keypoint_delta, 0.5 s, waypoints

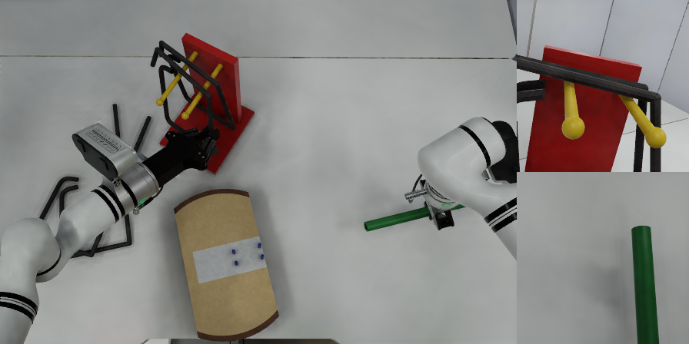R 317 802 223, 24 97 6, 24 0 -97, 18. L -75 724 335, 66 31 69, 75 -23 -62, 8. Camera 864, 1 94 34, 100 -1 0

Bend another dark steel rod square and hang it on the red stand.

R502500501502502482493501517 L500500500508496495492501508
